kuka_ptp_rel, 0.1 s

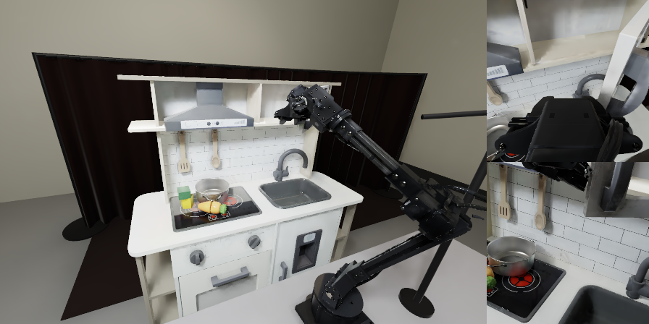R joints 16 -27 -4 -37 69 35, 267 -18 297, 82 -34 -45, -38 -92 0, 30. Camera -197 337 396, 84 -40 -37, -42 -91 3

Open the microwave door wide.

PTP_REL {A1 -2.45, A2 -1.69, A3 0.61, A4 1.64, A5 0.70, A6 -1.99}
GRIP(31.3)
